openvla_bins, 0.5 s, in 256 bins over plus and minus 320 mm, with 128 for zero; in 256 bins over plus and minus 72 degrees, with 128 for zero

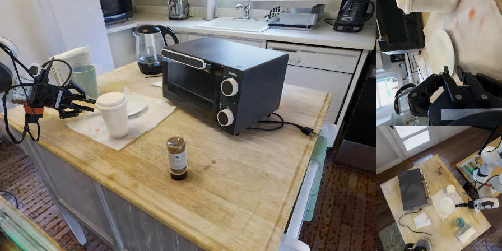R -337 -70 807, 81 19 55, -41 86 31, 26. Camera 405, -4 -84 -54

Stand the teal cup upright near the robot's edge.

127 128 128 127 128 128 77
